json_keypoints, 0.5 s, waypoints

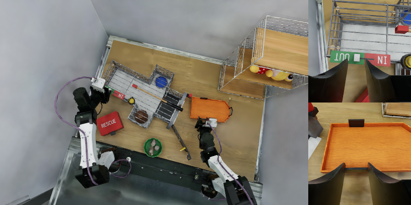R 348 -176 69, 95 8 -32, 10 -99 4, 44. L 359 403 197, 85 -15 -51, -16 -99 1, 33. Camera 172 93 1117, 19 4 -98, 23 -97 0
{"right": {"points": [234.6, -185.9, 107.6, 344.9, -144.6, 68.3, 351.0, -208.2, 70.7]}, "left": {"points": [257.8, 420.8, 258.0, 355.1, 377.3, 196.8, 363.7, 429.5, 196.2]}}

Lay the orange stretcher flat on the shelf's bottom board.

{"right": {"points": [239.7, -183.1, 121.9, 354.9, -164.6, 92.2, 356.4, -184.6, 92.5]}, "left": {"points": [257.7, 420.9, 257.9, 354.9, 376.9, 196.8, 363.7, 430.2, 196.2]}}
